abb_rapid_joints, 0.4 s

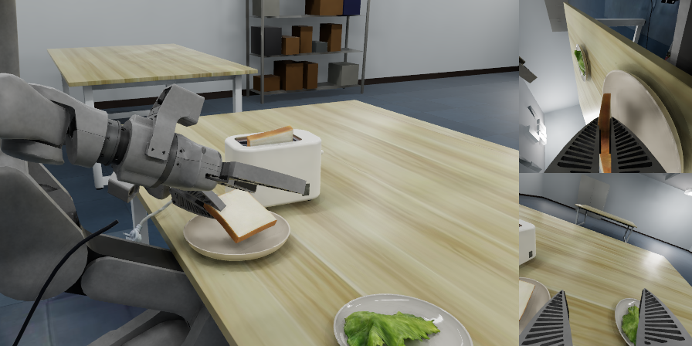R joints -167 -41 22 -166 22 -23 -29, 356 -261 207, 92 0 -40, 14 -94 31, 119. L joints 114 58 30 -134 77 3 -8, 347 -31 77, 61 -71 -36, -7 41 -91, 15. Camera 37 -877 483, 41 85 -34, 90 -43 0
T_ROB_R: MoveAbsJ [-166.6,-40.7,21.6,-165.6,22.0,-22.9,-29.1], vmax, fine, tool0;
T_ROB_R: g_MoveTo 118.7;
T_ROB_L: MoveAbsJ [113.6,58.0,30.2,-134.0,77.0,2.7,-7.5], vmax, fine, tool0;
T_ROB_L: g_MoveTo 14.7;

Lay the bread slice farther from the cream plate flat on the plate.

T_ROB_R: g_MoveTo 118.6;
T_ROB_L: MoveAbsJ [113.2,57.5,30.8,-133.2,77.6,2.6,-7.2], vmax, fine, tool0;
T_ROB_L: g_MoveTo 13.1;
